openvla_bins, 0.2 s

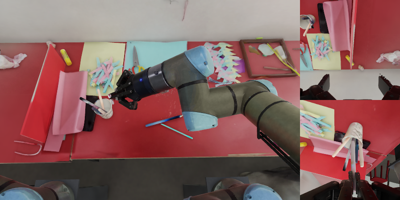R -120 -12 601, -80 26 54, 16 96 -22, 6. L -409 -131 434, -2 -5 100, -100 -1 -2, 87. Camera 754, 1 -41 -91

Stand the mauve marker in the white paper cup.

129 128 128 129 128 128 0 128 128 128 128 128 128 254
